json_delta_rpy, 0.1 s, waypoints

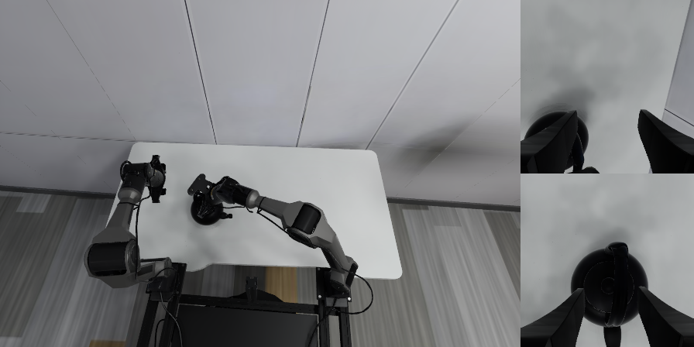R 258 176 158, 23 47 -85, 90 -43 1, 51. L 302 337 210, 38 5 -92, 92 8 38, 60. Camera -158 -24 1092, 50 0 -87, 3 -100 2

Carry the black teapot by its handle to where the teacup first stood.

{"right": {"position": {"x": 9.2, "y": -1.1, "z": -15.7}, "rotation": {"roll": -3.7, "pitch": 2.5, "yaw": -2.8}, "grip": 0.45}, "left": {"position": {"x": 2.1, "y": 15.8, "z": -3.7}, "rotation": {"roll": -0.2, "pitch": 1.0, "yaw": 3.0}}}
